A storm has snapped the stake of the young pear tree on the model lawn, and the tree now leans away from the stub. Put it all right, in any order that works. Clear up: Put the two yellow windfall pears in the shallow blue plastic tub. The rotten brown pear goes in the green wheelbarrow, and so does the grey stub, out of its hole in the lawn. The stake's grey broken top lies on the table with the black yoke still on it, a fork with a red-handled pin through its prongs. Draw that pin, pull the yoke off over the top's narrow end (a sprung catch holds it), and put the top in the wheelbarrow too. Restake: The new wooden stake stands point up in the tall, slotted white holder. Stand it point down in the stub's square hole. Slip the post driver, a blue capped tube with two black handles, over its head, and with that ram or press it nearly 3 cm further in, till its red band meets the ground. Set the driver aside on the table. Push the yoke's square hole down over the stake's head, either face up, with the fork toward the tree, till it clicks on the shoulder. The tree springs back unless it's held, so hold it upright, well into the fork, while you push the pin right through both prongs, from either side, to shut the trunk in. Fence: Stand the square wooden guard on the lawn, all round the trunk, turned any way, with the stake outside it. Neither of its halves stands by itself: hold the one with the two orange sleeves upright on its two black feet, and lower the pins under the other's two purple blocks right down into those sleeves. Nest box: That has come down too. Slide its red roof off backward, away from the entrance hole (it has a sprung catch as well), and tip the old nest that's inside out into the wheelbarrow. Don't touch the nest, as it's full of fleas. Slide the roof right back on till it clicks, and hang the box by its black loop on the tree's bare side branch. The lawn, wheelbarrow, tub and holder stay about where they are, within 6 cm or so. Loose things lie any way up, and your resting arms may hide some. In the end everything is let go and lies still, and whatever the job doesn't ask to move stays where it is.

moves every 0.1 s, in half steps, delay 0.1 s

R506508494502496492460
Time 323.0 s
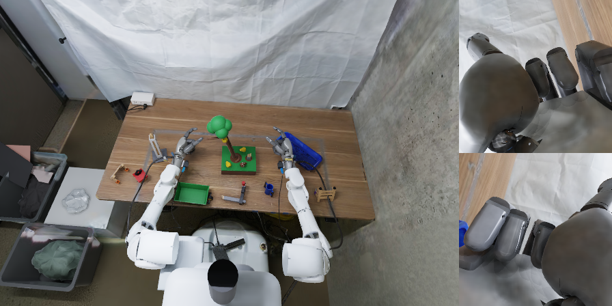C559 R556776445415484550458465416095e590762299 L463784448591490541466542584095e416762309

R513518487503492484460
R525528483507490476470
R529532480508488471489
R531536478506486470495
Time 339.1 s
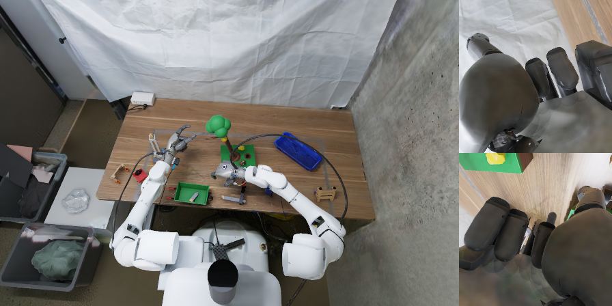C559 R494796389488599508576515437047e600750313 L455774445592496539466542584095e405756303

R554494565494516504500
R554494567494516504500
R552492567494516504500
R552492565494516504500
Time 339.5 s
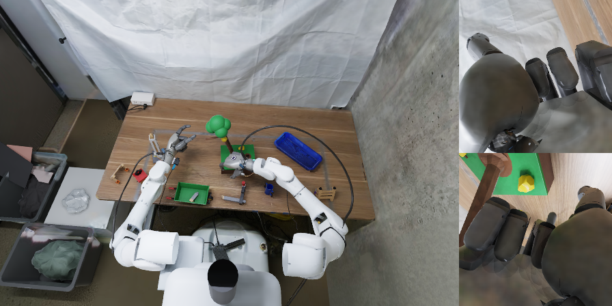C559 R503796401486599505568513428047e602747315 L455774445592496539466542584095e405756303

R552490565494516504500
R552490565494516504500
R550490565494516506500
R548490565494514506500
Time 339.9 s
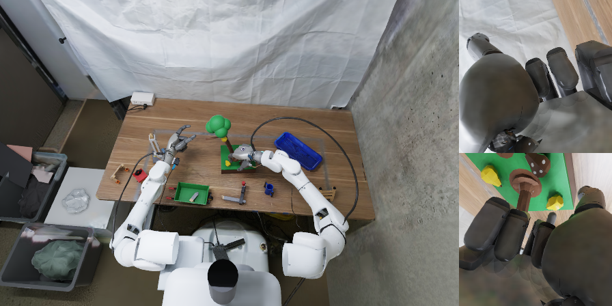C559 R513796412483599501560511421047e602745318 L455774445592496539466542584095e405756303

R548490565494514504500
R548486567494516504500
R548486565494516506500
R548488565494516506500
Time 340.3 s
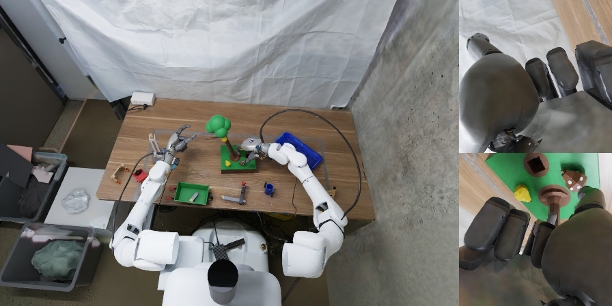C559 R523796424480598498551509415048e600742323 L455774445592496539466542584095e405756303

R548490567494516504500
R544488568494516504500
R538488562494514506500
R507502554494516506500
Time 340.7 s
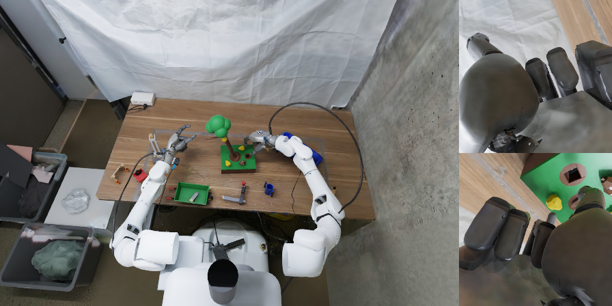C559 R532795436476597495541506409048e597739329 L455774445592496539466542584095e405756303

R483512547492516506500
R468514536492514506500
R480508527496510504500
R481504519498506502500
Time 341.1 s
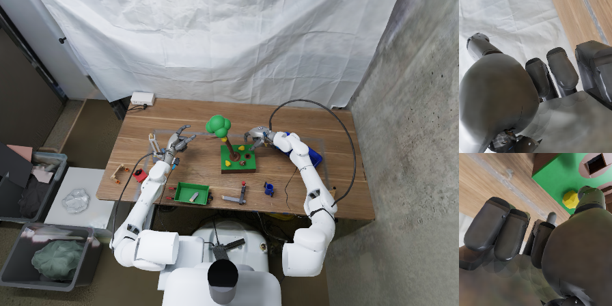C559 R530798444472596493532502405048e591738334 L455774445592496539466542584095e405756303

R483506515498506502500
R481506511
R482504509498504502500
R486504509
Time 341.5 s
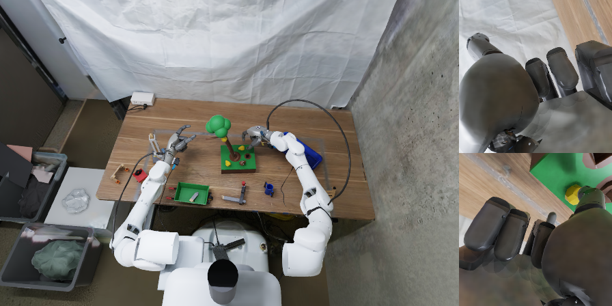C559 R527799446470595493528501404048e588738336 L455774445592496539466542584095e405756303

R487502511498504500500
R487504511498504500500
R486502509500504502500
R492500504
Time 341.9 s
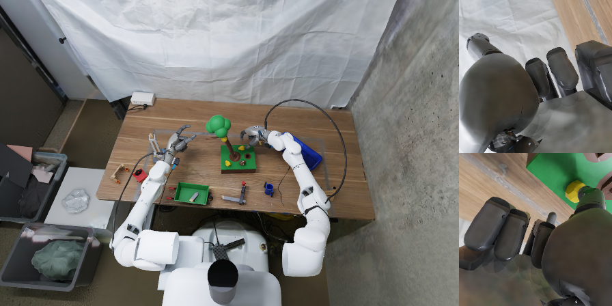C559 R525800448470595492526500403048e586738337 L455774445592496539466542584095e405756303

hold
hold
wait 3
R496508500500498502500
R492518498500496504500
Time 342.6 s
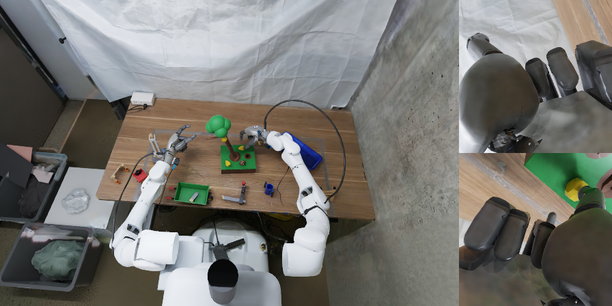C559 R524801448469595493525501403048e585739337 L455774445592496539466542584095e405756303

R490526497500494504500
R490524497500494504500
R492520496
R496510498
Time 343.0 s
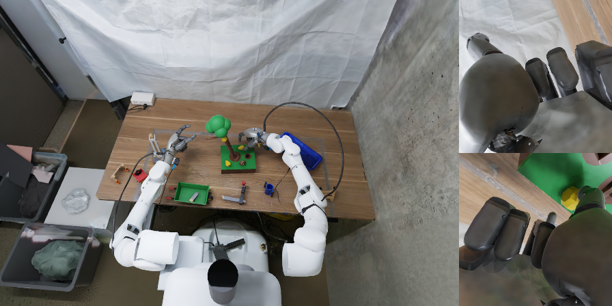C559 R523805448466594492528502404048e582738339 L455774445592496539466542584095e405756303

R494508498500496502500
R492510498
R494514498500496502500
R494510498
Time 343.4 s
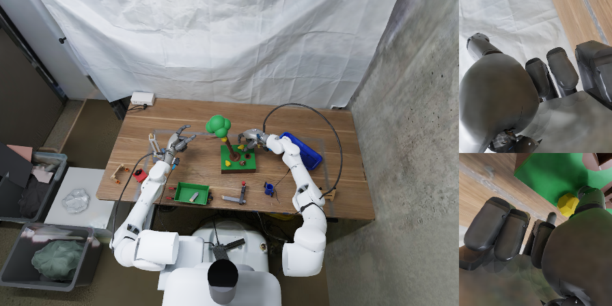C559 R522807447465593492530503404048e581737340 L455774445592496539466542584095e405756303

R496514498498498500495
R496518496498500498495
R498516494498500498491
R500516492498500498491
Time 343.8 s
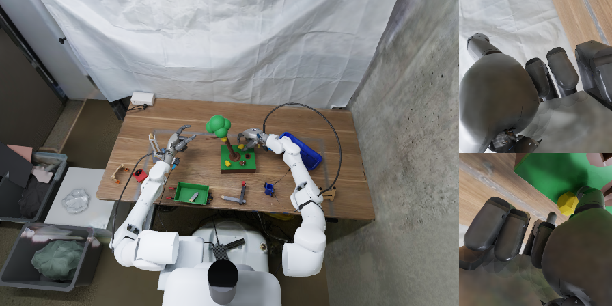C559 R521807448464593492530504405044e579736342 L455774445592496539466542584095e405756303

R504512492498500500491e494498502
R506512494498500498491
R506512494498500498491e494498502
R506510496498500498491
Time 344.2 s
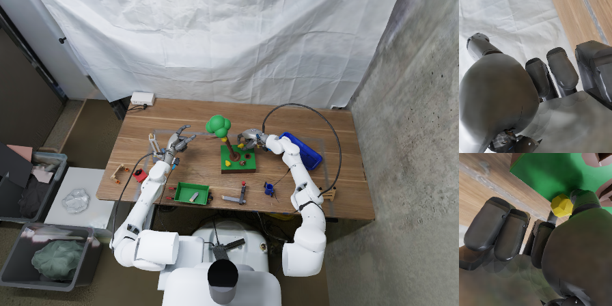C559 R520807447464593492531504405027e579736342 L455774445592496539466542584095e405756303

R506510496498500498491
R506510496498500498491
R506510496498500498495
R506510496498500498495
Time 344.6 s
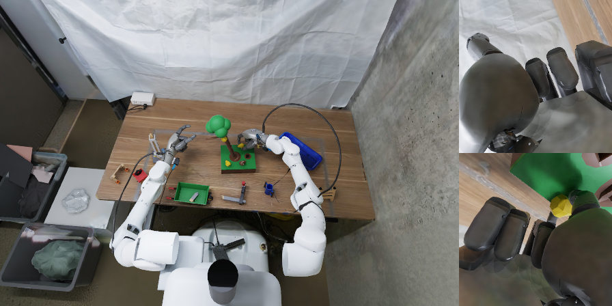C559 R520807448464593492531504405026e579736342 L455774445592496539466542584095e405756303

R506510496498500498495
R506510496498500498505
R506510496
R506510496
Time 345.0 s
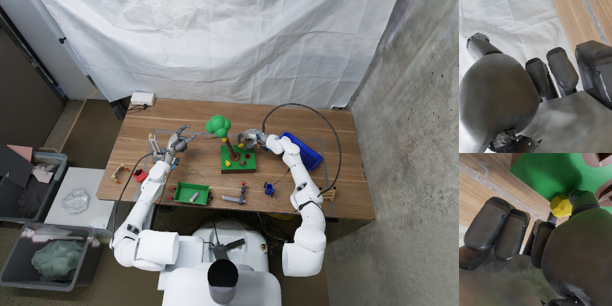C559 R520807448464593492531503405026e579736342 L455774445592496539466542584095e405756303

R506510496
R506510496
R506510496
R506510496
R504504496
R504500496
R504496498
R502492500500500502500
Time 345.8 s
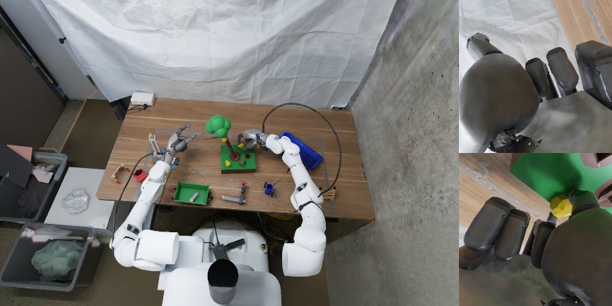C559 R521807447465593491531503405026e579736341 L455774445592496539466542584095e405756303

R502476500
R502464500
R518452505502506502500
R534448504504512504500
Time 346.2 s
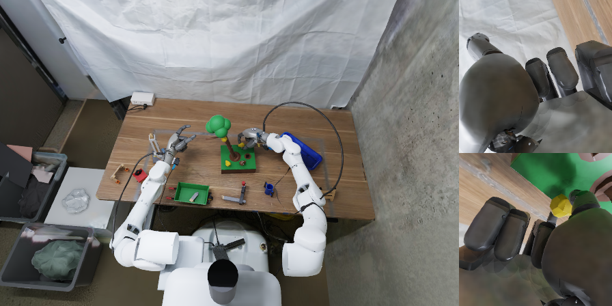C559 R521803447464593491530502405026e582737339 L455774445592496539466542584095e405756303

R558458503504520506500
R570472500502524506500
R574482498502526504500
R572480498502524504500
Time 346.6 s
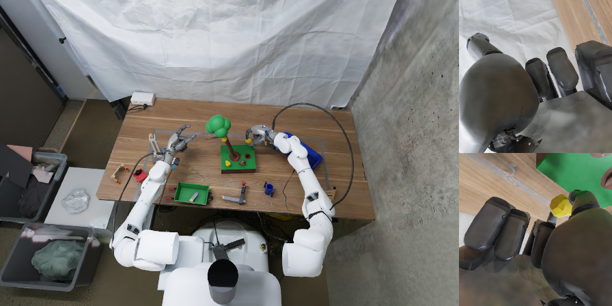C559 R532795448461592498516505401025e591742331 L455774445592496539466542584095e405756303

R570480498502524506500
R574480500504526506500
R546488499502516504500
R544488497502514504500
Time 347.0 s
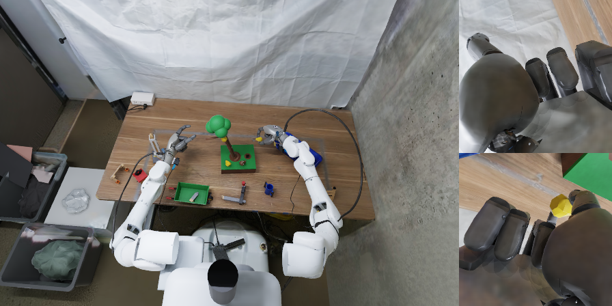C559 R546792449459591507500508400025e598745322 L455774445592496539466542584095e405756303

R556480501502520506500
R574476502504526506500
R548484499502516504500
R544494499502516504500
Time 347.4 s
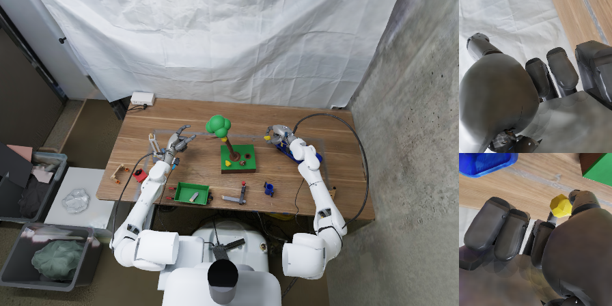C559 R557789449457589514486509401025e601747317 L455774445592496539466542584095e405756303

R558496503502522506500
R572498502502524506500
R570512500502524504500
R568524500504524504500
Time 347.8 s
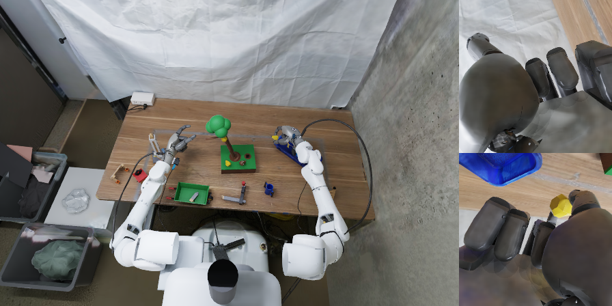C559 R568788449457588522471510405025e603748312 L455774445592496539466542584095e405756303

R568534498502524506500
R540524498500514504500
R540522500500516504500
R550522503504520506500
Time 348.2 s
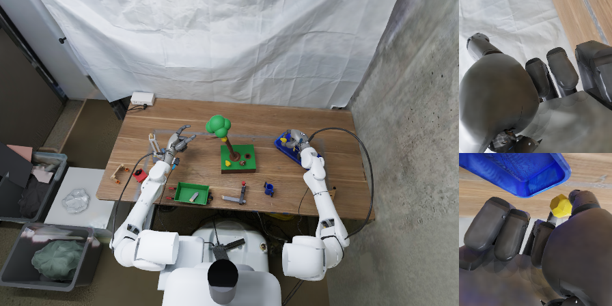C559 R579794449459586529458510410025e603750308 L455774445592496539466542584095e405756303

R566534500502524506500
R542526498500516504500
R540522500502516504500
R550522505504520506500e498504496
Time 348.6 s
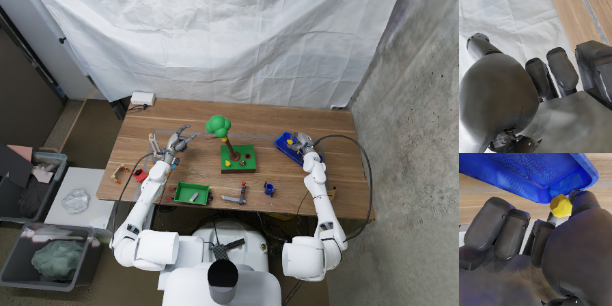C559 R590798450461585536447511416025e601753306 L455774445592496539466542584095e405756303

R566536502502524506500e496504498
R540526500500514502500
R536526500500514504500
R544526503502516506500
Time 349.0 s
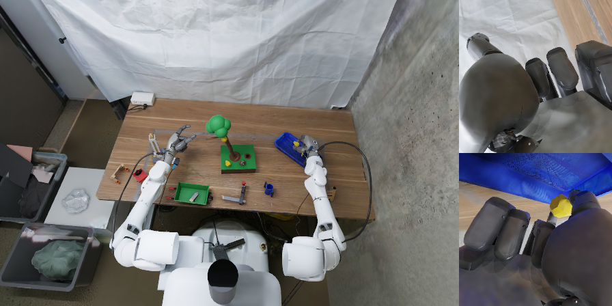C559 R600804450464583542436511424025e600753305 L455774445592496539466542584095e405756303

R550532503502518506500
R530516502502512504500
R510516505
R504520506
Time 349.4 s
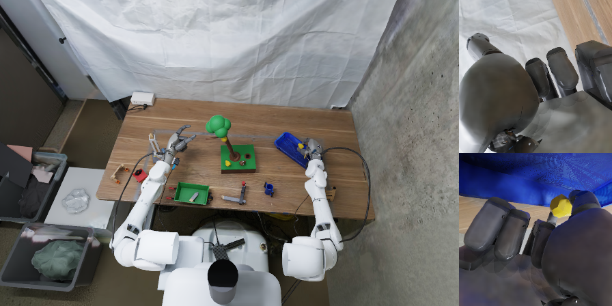C559 R607809450466582546429510430025e598755306 L455774445592496539466542584095e405756303

R504526504500502502500
R500520504
R498510504
R498508504
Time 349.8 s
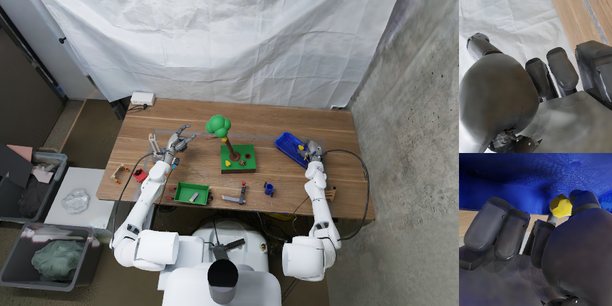C559 R609814450466582546428509431025e597755308 L455774445592496539466542584095e405756303

R496508504
R494512502
R494516502
R494516502
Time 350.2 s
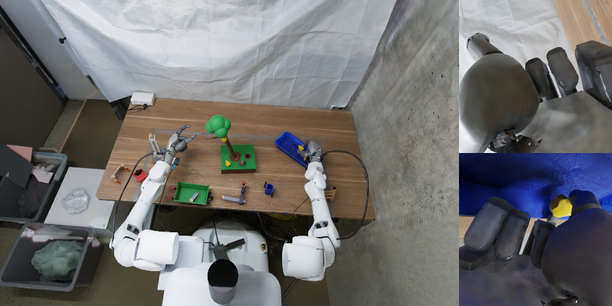C559 R609816450466582547428510431025e596755308 L455774445592496539466542584095e405756303

R496510502
R496504500
R494502500
R494502500
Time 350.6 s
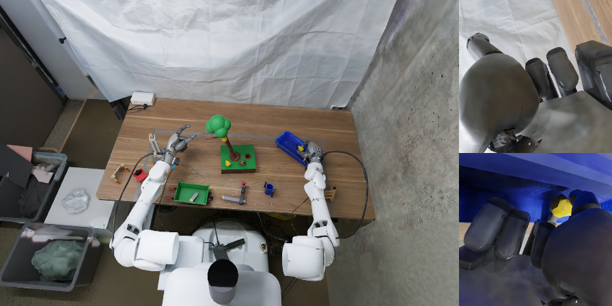C559 R609817451466582547428510431025e596755309 L455774445592496539466542584095e405756303

R494502500
R494502500
R496502500
hold
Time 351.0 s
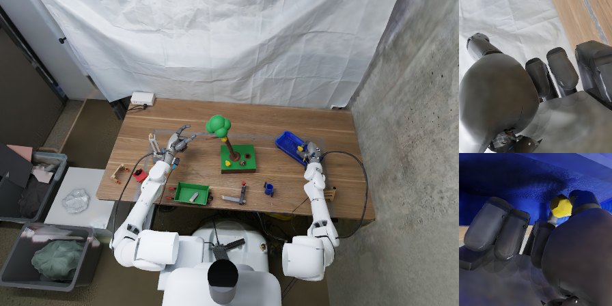C559 R608818450466582547428510431025e595755309 L455774445592496539466542584095e405756303

hold
hold
hold
R500498500500502500518
R500498500500502500518
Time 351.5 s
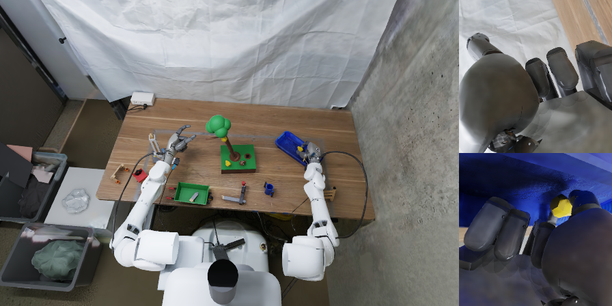C559 R608818450466582547428509431027e595755309 L455774445592496539466542584095e405756303

R500498500500500500510
hold
hold
hold
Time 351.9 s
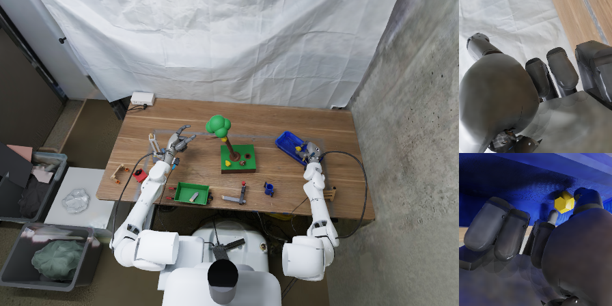C559 R608818450466582547428509431037e595755309 L455774445592496539466542584095e405756303

hold
R502486500
R502470500
R502448498502498498512
R502436494504496498512
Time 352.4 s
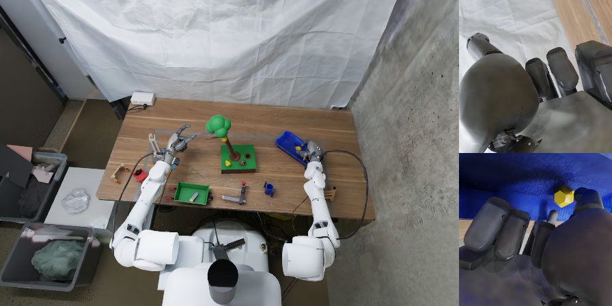C559 R608814450466582546428509431040e597755307 L455774445592496539466542584095e405756303

R507422476506488496506
R510414459508480494500
R519408445509472489500
R518408437509468487500
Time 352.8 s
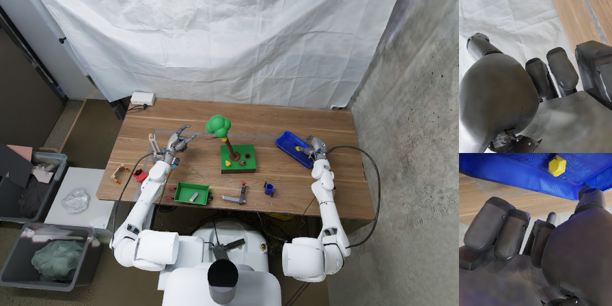C559 R608798445463581546436514424047e605752299 L455774445592496539466542584095e405756303

R522408435509468485500
R520408435509470487500
R518408437507470488500
R518410437507470488500
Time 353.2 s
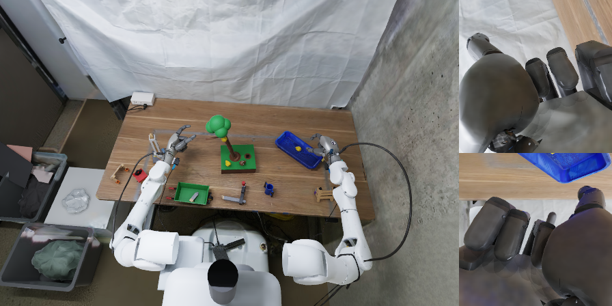C559 R611779433459580543456524414047e616743287 L455774445592496539466542584095e405756303

R507426446508480498500
R497444452506490508500
R472476460503502522500
R458490468504512530500
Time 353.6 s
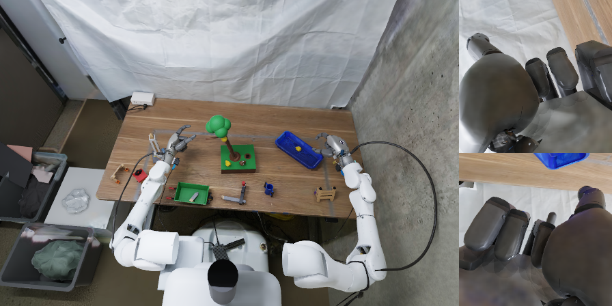C559 R611764424453577543465529411047e620737279 L455774445592496539466542584095e405756303

R448500471502516536500e475534445
R448500471502516538500e473534447
R448498471502516536500
R448498471502516536500
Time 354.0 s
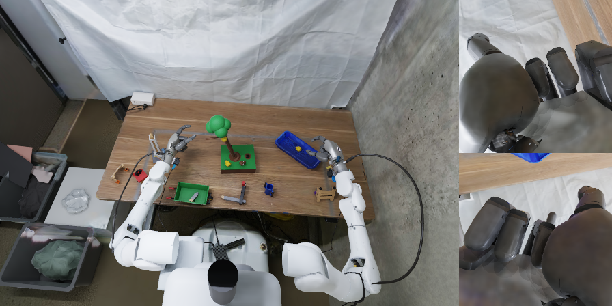C559 R602762419441563550450520416047e616743270 L455774445592496539466542584095e405756303

R446496471502514536500
R448496473502516536500
R450494473504516538500
R446496473504516538500
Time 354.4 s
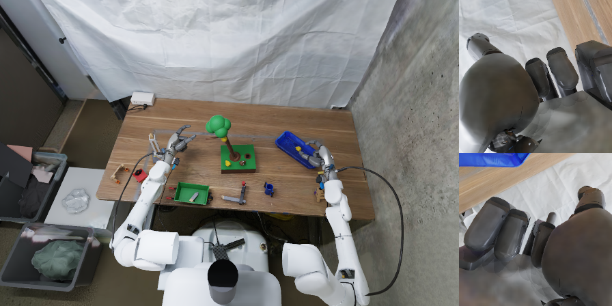C559 R593761414434547559437508423047e608750262 L455774445592496539466542584095e405756303

R446498473502516538500
R442496473502514538500
R444494473502514538500
R444496473502516538500
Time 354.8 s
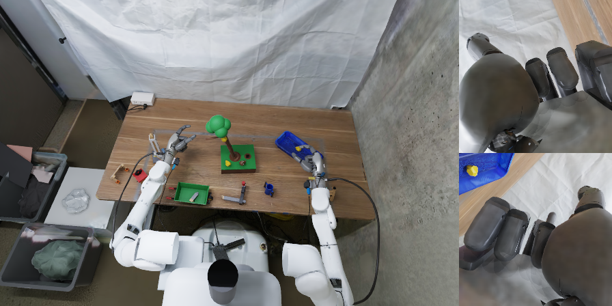C559 R584759409432528567429493430047e597757255 L455774445592496539466542584095e405756303

R437504480500514528500
R427514484495510520500
R426526494490502507500
R426534502490498495500
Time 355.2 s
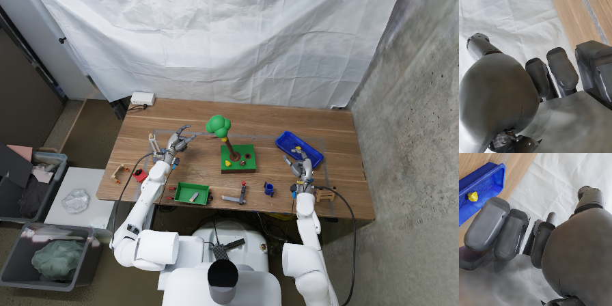C559 R572761406434518573425480437047e586762251 L455774445592496539466542584095e405756303

R430534506489496491500
R426530508489496489500
R428530510487496487500
R424530510487494487500
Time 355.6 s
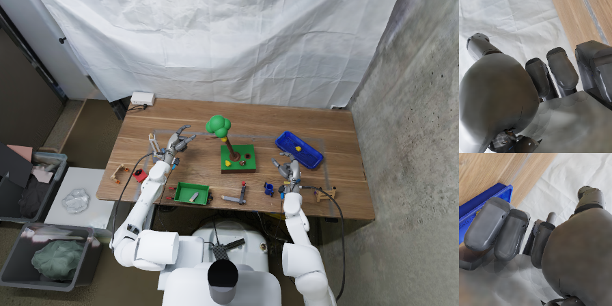C559 R560769407435530570424479439047e585763255 L455774445592496539466542584095e405756303

R450514507494496492500
R450516507496496494500
R444526509491498488500
R428536508487496487500
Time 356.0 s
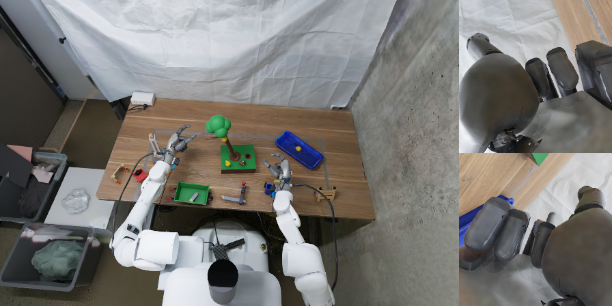C559 R550775408437539567423481439047e584765261 L455774445592496539466542584095e405756303

R450516507494496492500
R450516509494496494500
R445528511489498489500
R426534510487496489500
